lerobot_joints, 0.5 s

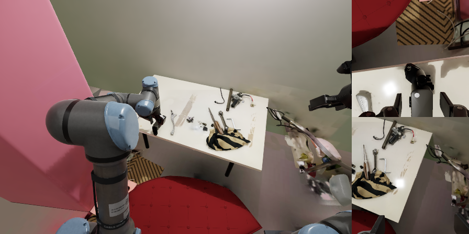R joints -71 -53 -111 -78 81 15, 370 -445 444, 49 1 -87, 2 -100 0, 88. L joints -95 -119 -96 -55 90 -158, 611 197 60, 0 1 -100, 46 89 0, 54. Camera -103 42 911, 67 3 -74, 3 -100 -2
{"right_j1.pos": -71.4, "right_j2.pos": -52.6, "right_j3.pos": -111.0, "right_j4.pos": -78.4, "right_j5.pos": 81.2, "right_j6.pos": 15.0, "right_grip.pos": 100, "left_j1.pos": -95.4, "left_j2.pos": -119.0, "left_j3.pos": -96.2, "left_j4.pos": -54.8, "left_j5.pos": 90.1, "left_j6.pos": -157.8, "left_grip.pos": 62}

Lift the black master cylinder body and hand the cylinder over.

{"right_j1.pos": -71.4, "right_j2.pos": -52.6, "right_j3.pos": -111.0, "right_j4.pos": -78.4, "right_j5.pos": 81.2, "right_j6.pos": 15.0, "right_grip.pos": 100, "left_j1.pos": -95.2, "left_j2.pos": -119.6, "left_j3.pos": -97.2, "left_j4.pos": -53.1, "left_j5.pos": 90.1, "left_j6.pos": -157.6, "left_grip.pos": 0}
